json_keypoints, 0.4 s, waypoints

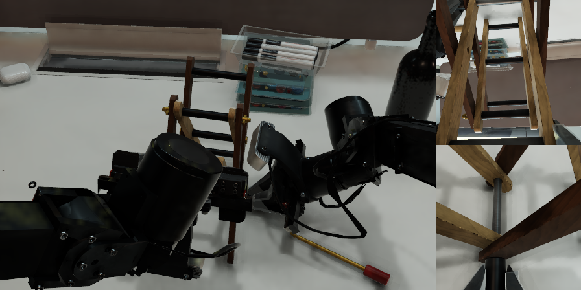R 486 -57 25, 6 82 -57, 99 -10 -3, 16. L 396 18 174, 88 -8 -47, 10 100 0, 80. Camera -28 -56 625, 72 7 -69, 10 -100 0
{"right": {"points": [478.3, -155.0, 93.2, 468.2, -55.0, 25.3, 503.8, -58.6, 24.2]}, "left": {"points": [290.9, 27.9, 230.5, 401.2, 67.6, 174.3, 391.6, -31.7, 173.9]}}

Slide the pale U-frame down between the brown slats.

{"right": {"points": [479.9, -153.6, 93.3, 476.9, -54.4, 25.1, 496.8, -56.2, 24.4]}, "left": {"points": [291.2, 28.3, 230.5, 399.5, 47.8, 174.3, 394.1, -10.2, 174.0]}}
